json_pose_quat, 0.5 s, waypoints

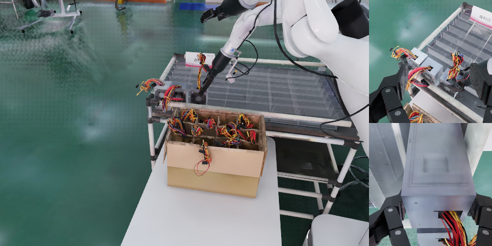R 612 -300 272, 47 6 -88, -10 100 2, 65. L 546 -100 699, 58 -64 -51, -74 -67 0, 70. Camera 340 1029 1028, 21 -79 -58, -96 -26 0
{"right": {"position": [0.612, -0.300, 0.272], "rotation": [0.242, -0.044, 0.969, 0.020], "gripper": 0.065}, "left": {"position": [0.546, -0.100, 0.699], "rotation": [0.200, 0.793, -0.353, 0.455], "gripper": 0.070}}

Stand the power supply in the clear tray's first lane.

{"right": {"position": [0.611, -0.299, 0.271], "rotation": [0.244, -0.045, 0.969, 0.021], "gripper": 0.092}}
